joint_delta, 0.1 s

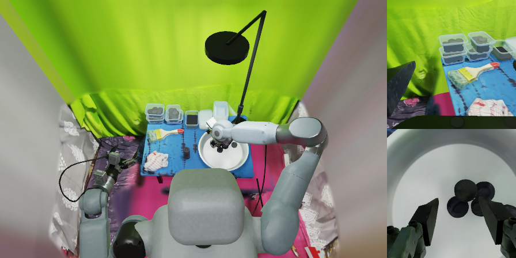R joints 46 60 -98 100 135 -39 40, 526 -117 71, 30 -2 -95, 53 -83 19, 48. L joints 99 -62 -73 -135 -39 34 25, 423 327 248, 93 -26 -26, -27 -96 -1, 101. Camera -104 22 1216, 54 -1 -84, -3 -100 -1

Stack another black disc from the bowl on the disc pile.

R513505474496489506473501
